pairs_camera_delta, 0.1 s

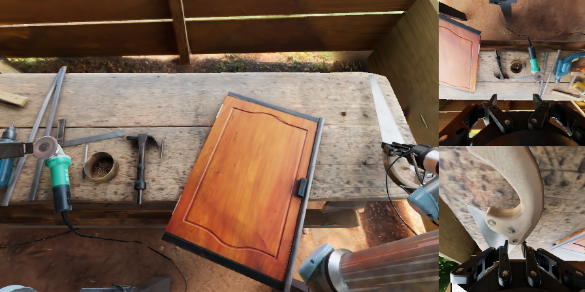R 639 -2 813, -3 -27 96, -100 3 -2, 35. L -421 4 435, 2 -6 100, -100 2 2, 88. Camera 814, 0 -44 -90

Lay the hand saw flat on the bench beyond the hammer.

R: position x=+0 y=-8 z=-14 rotation rx=+0.2 ry=+0.3 rz=-0.1 grip=-35
